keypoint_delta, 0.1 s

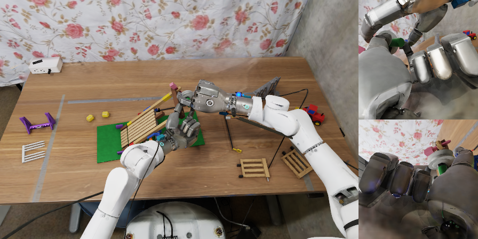R 35 661 556, -44 44 78, 80 59 12, 56, tips -52 -131 242, -49 -199 242, -19 -147 138, 2 -149 134, 22 -157 126. L 36 667 523, 44 -51 74, 71 70 6, 23, tips -71 152 225, -70 183 225, -35 155 127, -17 158 124, 2 165 116. Camera 896, 0 83 56, 100 0 0

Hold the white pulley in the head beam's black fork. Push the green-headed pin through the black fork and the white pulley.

R500500501497497501507503502t499502500i499499500m500500500r500500500l500500500 L500499500504502499497496499t500499500
